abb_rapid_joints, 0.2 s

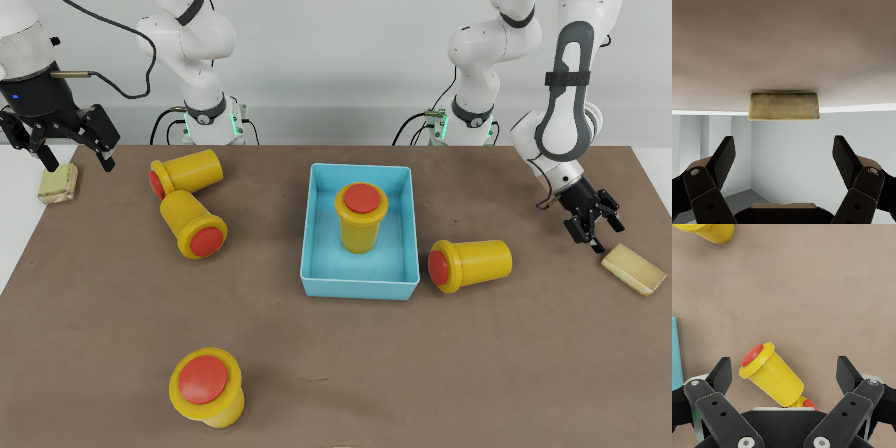R joints -2 4 0 -84 3 96 3, 611 -406 371, 14 6 -99, -6 -100 -7, 88. L joints 13 3 -1 -147 143 141 18, 522 618 49, 68 59 -43, -66 76 0, 88. Camera 1077 -23 868, -59 1 -81, 0 100 1
T_ROB_R: MoveAbsJ [-2.5,4.5,-0.1,-83.8,2.7,96.0,2.6], vmax, fine, tool0;
T_ROB_R: g_MoveTo 87.6;
T_ROB_L: MoveAbsJ [12.6,3.0,-1.0,-147.4,143.3,140.8,18.3], vmax, fine, tool0;
T_ROB_L: g_MoveTo 87.6;

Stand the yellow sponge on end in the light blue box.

T_ROB_L: MoveAbsJ [12.7,10.4,-0.5,-142.9,145.1,138.5,16.2], vmax, fine, tool0;
